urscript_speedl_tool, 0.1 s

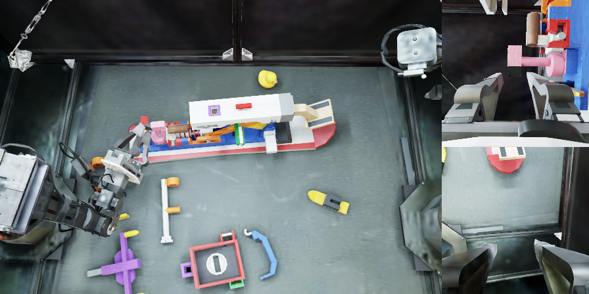R 336 564 323, -9 98 19, 5 -19 98, 39. L -201 747 315, 32 -3 95, 3 100 2, 34. Camera 849, -4 94 35, 100 4 0

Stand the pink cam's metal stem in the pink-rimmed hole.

speedl(in_tool([0.000, 0.000, 0.000, 0.00, 0.00, 0.00]), a=5) # right
rq_move(92) # right
speedl(in_tool([-0.012, 0.002, -0.027, 0.00, -0.05, 0.00]), a=5) # left
rq_move(109) # left
